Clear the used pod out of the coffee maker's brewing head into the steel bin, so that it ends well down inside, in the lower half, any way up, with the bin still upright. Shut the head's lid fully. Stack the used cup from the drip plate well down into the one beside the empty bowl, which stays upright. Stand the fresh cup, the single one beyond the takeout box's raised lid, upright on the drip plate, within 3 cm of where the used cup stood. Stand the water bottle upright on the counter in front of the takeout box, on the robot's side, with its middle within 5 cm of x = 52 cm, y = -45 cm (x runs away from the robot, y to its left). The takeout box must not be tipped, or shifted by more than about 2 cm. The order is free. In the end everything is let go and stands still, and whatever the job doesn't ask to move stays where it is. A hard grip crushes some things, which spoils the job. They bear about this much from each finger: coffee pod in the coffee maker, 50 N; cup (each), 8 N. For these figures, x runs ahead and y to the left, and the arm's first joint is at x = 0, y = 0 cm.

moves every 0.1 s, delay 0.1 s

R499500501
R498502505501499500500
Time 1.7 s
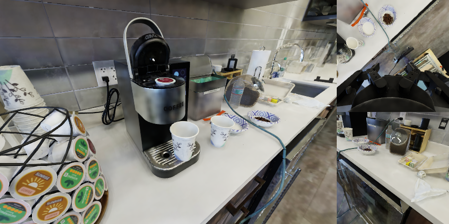C529 R627515332499600500599501486085

R495503510503498500500
R492506516504496499500
R488508521505495499500
R485511526506494499500
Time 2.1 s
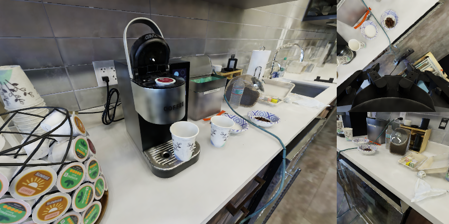C529 R625516338499600505600501490085

R482513529507493499500
R478515531508492499500
R473517533509492499500
R469518534510491499500
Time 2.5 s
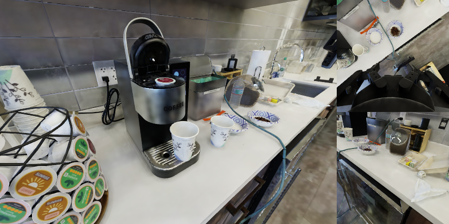C529 R617520350499599516600501500085

R464519535511490499500
R460520534512490499500
R456521532513490500500
R452522528513489500500
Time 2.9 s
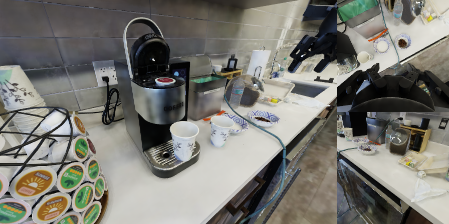C529 R602525363496595532599500512085

R448522524513489500500
R445523520514489501500
R443523515514489502500
R442523509515488502500
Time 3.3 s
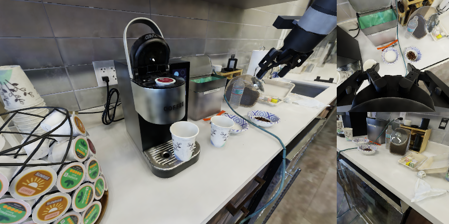C529 R582532371489587548597498526085

R441523503514489502500
R441523497515489503500
R442523491514490504500
R444522484514490505500
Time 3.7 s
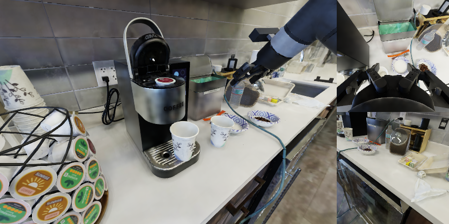C529 R560538372477575562592496538085

R447522478514490505500
R451521473514490506500
R455520468513491506500
R459519464512491506500
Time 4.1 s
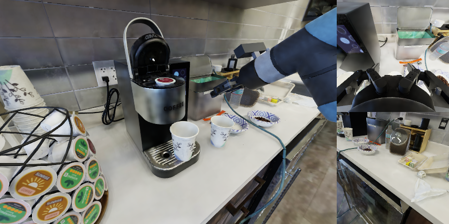C529 R541544363463560571587496549085

R463519461511492506500
R469518460510492507500
R474517458510493507500
R479516457509493507500
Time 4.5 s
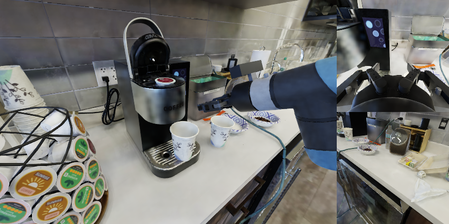C529 R529549349451545574582497557085

R483515457509494506500
R487514459507494506500
R490513461507495506500
R494512464505495506500
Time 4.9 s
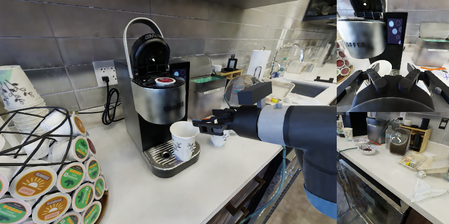C529 R523553334441532574578498562085

R496511467505496505500
R499510471504496504500
R500509475503497503500
R501508480502498502500
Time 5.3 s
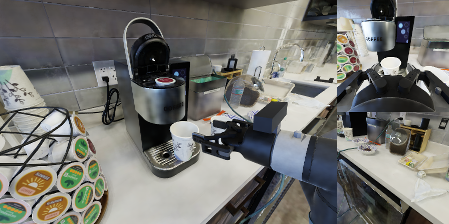C529 R522555323436523573575500566085

R501507485502499502500
R501506491
R501505496
R501504498
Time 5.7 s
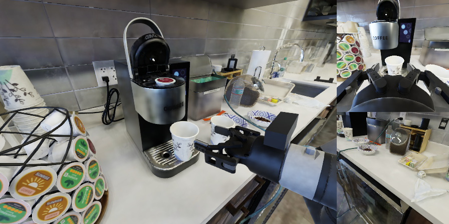C529 R522555320435520573574500567085

R501504499
R501504499
R501503499
R501502499
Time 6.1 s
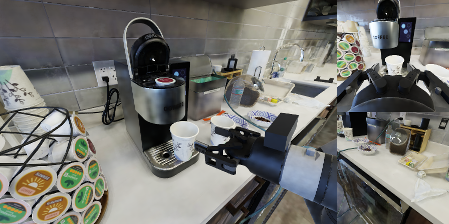C529 R522556319435520573574500567085

hold
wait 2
R498505503
R496510506
R494513509
